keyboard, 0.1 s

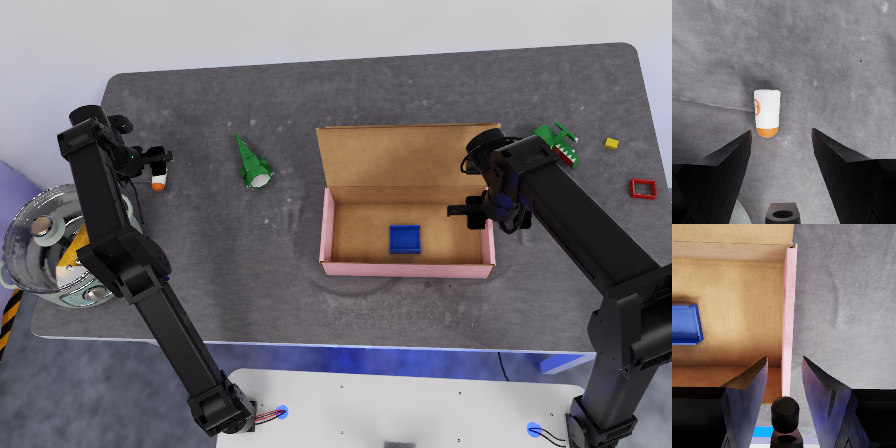R 181 832 347, 1 100 5, 100 -1 -5, 30. L -527 858 531, 0 94 33, 100 -2 7, 54. Camera 944, -12 91 40, 99 13 0

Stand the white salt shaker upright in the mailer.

R> f1 L> a4 f8 w4
